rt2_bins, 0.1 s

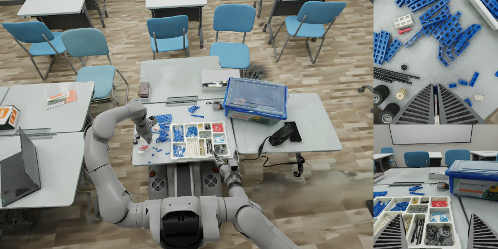R 362 -249 158, 93 2 -37, 2 -100 -3, 119. L 518 216 37, -1 0 -100, -69 -72 1, 5. Camera -129 -33 1271, 53 -1 -85, -5 -100 -3

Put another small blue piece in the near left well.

0 128 128 128 128 128 128 2 123 116 130 128 128 125 249
